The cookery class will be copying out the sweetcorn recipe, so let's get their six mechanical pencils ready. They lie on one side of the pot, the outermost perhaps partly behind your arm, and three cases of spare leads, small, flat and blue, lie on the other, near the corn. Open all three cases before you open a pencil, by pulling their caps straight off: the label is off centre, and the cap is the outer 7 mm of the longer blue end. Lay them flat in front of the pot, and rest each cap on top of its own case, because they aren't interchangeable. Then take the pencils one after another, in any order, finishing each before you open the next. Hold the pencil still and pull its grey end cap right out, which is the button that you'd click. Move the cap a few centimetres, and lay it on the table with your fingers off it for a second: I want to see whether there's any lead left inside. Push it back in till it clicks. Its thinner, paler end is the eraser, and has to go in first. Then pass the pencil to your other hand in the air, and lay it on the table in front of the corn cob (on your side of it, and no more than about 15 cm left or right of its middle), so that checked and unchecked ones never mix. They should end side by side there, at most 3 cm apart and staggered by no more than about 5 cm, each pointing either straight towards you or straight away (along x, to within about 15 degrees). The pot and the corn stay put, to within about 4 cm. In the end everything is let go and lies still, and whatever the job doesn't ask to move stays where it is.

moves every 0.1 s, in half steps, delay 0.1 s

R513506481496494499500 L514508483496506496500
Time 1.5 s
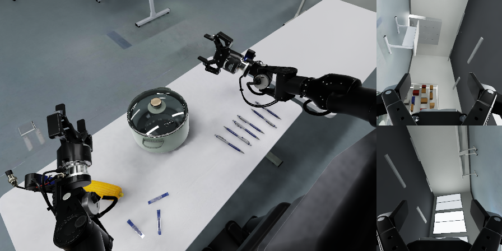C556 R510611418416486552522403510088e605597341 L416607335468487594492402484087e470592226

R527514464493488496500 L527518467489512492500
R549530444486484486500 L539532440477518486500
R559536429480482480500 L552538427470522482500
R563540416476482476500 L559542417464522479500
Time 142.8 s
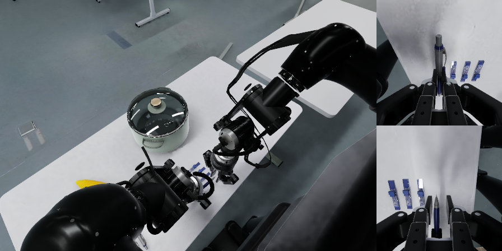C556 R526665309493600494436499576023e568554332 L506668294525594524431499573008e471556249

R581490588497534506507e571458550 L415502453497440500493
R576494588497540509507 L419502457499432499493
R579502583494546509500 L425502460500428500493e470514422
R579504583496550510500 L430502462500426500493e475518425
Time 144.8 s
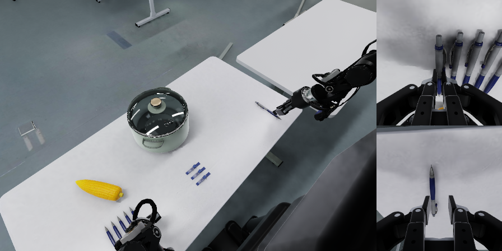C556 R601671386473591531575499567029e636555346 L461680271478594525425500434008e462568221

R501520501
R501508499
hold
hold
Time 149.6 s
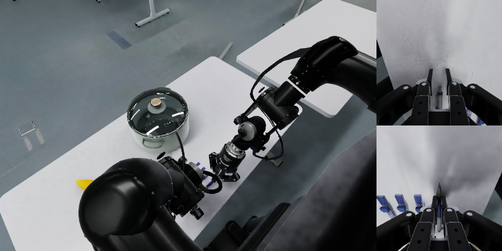C556 R525678309470592476434499576008e579570342 L498678286500600500435500576021e482559262

R503500503
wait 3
L511506511
L523514522
L530512524
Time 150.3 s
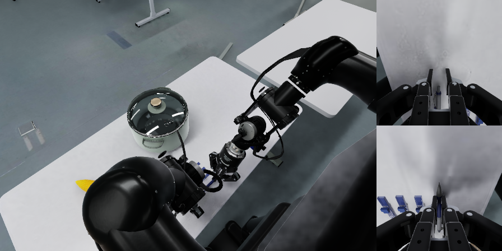C556 R525678309470592476435499576008e580570342 L499679288499600501435499576021e483560263

L527506518
L516502510
L507502501
L503502497499500499478
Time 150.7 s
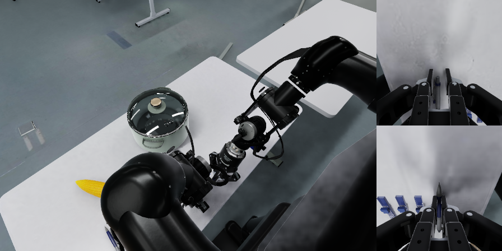C556 R525678309470592476435499576008e580570342 L502680291499600501435499576021e486562265

L503502497499500499478
L503500500500500500489
hold
hold
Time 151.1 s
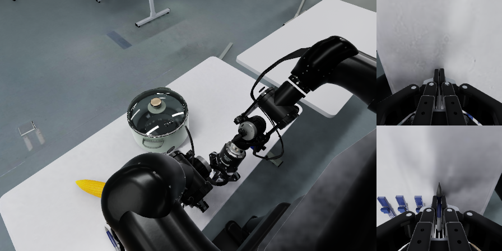C556 R525678309470592476435499576008e580570342 L503680290500600500435500576005e485562265

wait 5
L489500489
L476500479
L466498472
L463496472
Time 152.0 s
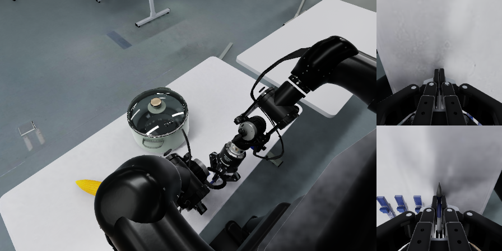C556 R525678309471592475434499576008e580570342 L500680287500600500435500576005e483561263

L466498475
L469500478
R499500501500500497493e506508503 L480502483
Re504508501 L486504489
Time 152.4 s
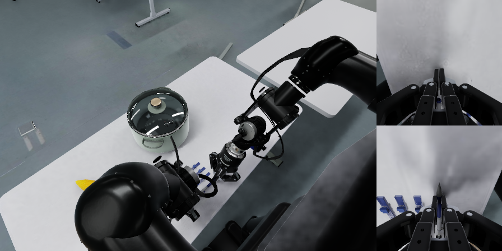C556 R525678309471593476434499575008e580570342 L495680284500600501435499576005e480560261

L493502493
L494502494
L494502497
L494502497
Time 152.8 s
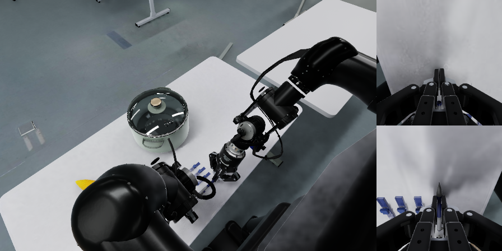C556 R525678309471593476434500576008e580571342 L495680283500600501435500576005e480560260

L494500497
L496500496
L497500497499500501517
L499500499500500500517
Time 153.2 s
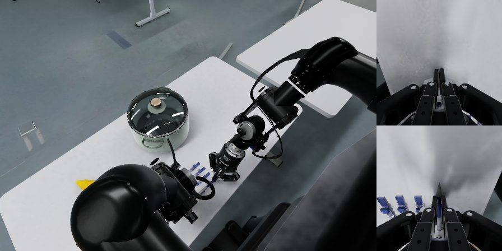C556 R525678309472593476434500575008e580571342 L494680283500600500435500576007e480560260

L500500500500500500513
hold
hold
hold
